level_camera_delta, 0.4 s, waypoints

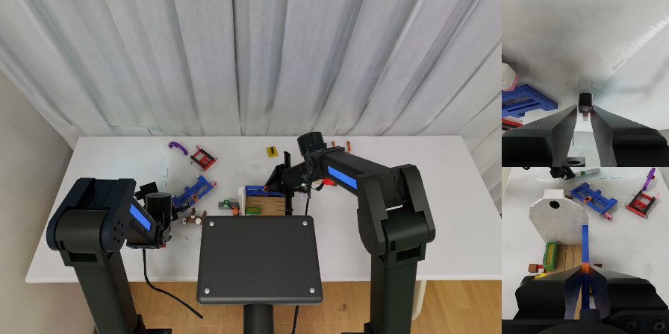R 47 736 380, -69 72 5, 5 -2 100, 8. L -275 832 352, -27 76 60, -92 -1 -40, 14. Camera 852, 0 85 52, 100 0 0

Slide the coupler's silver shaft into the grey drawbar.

R436505491498453502492 L501399486514505478486
